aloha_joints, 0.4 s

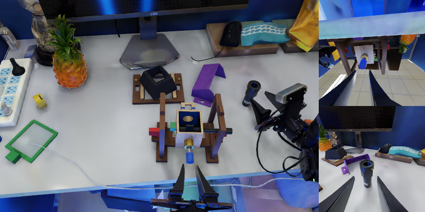R joints -28 127 33 91 -42 -2, 423 -396 64, 97 24 -8, 24 -97 0, 49. L joints -77 142 63 84 -58 -169, 270 -135 73, 96 -28 0, 28 96 7, 29. Camera 71 -12 607, 59 -15 -80, -25 -97 0
[-1.336, 2.474, 1.106, 1.468, -1.019, -2.956, 0.33, -0.486, 2.220, 0.578, 1.592, -0.730, -0.041, 0.56]

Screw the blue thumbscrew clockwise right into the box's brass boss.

[-1.336, 2.494, 1.137, 1.463, -1.038, -3.020, 0.34, -0.486, 2.220, 0.578, 1.592, -0.730, -0.041, 0.56]
